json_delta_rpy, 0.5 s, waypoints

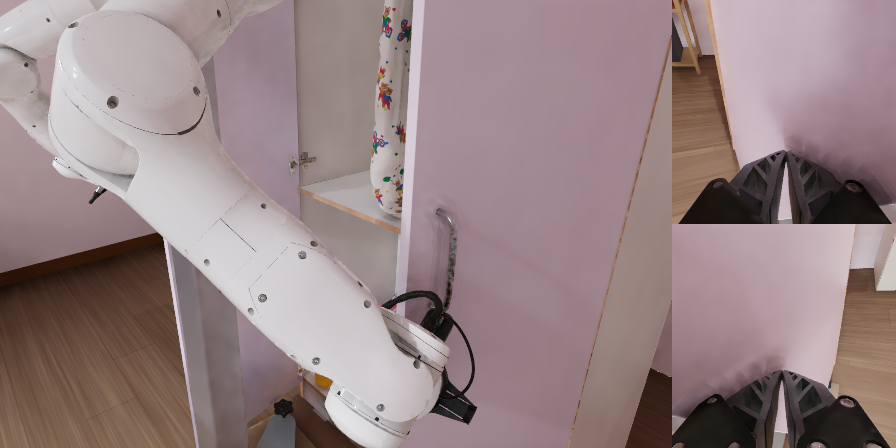R 94 -439 53, 68 38 -63, 32 -92 -21, 0. L 62 415 53, 72 -33 -61, -25 -95 21, 0. Camera -301 -763 491, 56 73 -38, 79 -61 0

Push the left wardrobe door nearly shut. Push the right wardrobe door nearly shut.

{"right": {"position": {"x": 20.7, "y": 119.0, "z": -0.1}, "rotation": {"roll": -0.6, "pitch": -6.2, "yaw": 3.2}, "grip": 0.01}, "left": {"position": {"x": 32.8, "y": -112.7, "z": 0.3}, "rotation": {"roll": 1.3, "pitch": -5.9, "yaw": -2.7}}}
